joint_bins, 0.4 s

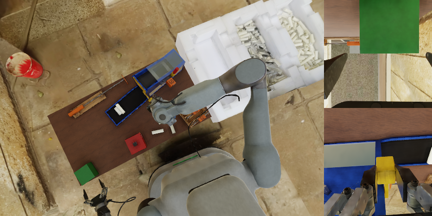R joints 33 72 -80 109 -26 9 -67, 422 50 358, 32 10 -94, -31 95 -1, 24. L joints -36 54 130 -96 123 41 -9, 131 548 251, 90 18 -39, -20 98 -1, 100. Camera 275 58 1493, 8 -4 -100, -38 -92 0

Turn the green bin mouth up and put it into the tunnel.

128 128 128 128 128 128 128 0 114 145 120 137 137 117 109 255
